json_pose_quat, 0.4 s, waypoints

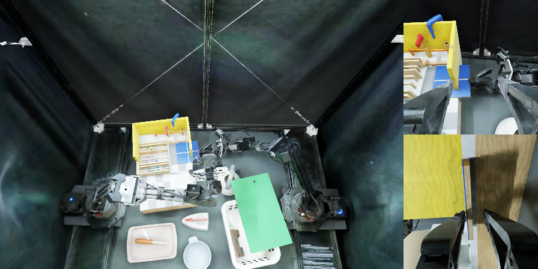R 257 22 79, -16 99 -1, -1 -1 -100, 22. L 161 1 262, 90 14 -42, 16 -99 0, 59. Camera -218 11 1244, 44 0 -90, 2 -100 0
{"right": {"position": [0.257, 0.022, 0.079], "rotation": [0.700, -0.710, -0.052, 0.063], "gripper": 0.022}, "left": {"position": [0.161, 0.001, 0.262], "rotation": [0.042, -0.840, -0.066, -0.537], "gripper": 0.059}}

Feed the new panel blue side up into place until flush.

{"right": {"position": [0.261, 0.010, 0.086], "rotation": [0.703, -0.707, -0.056, 0.053], "gripper": 0.000}, "left": {"gripper": 0.060}}
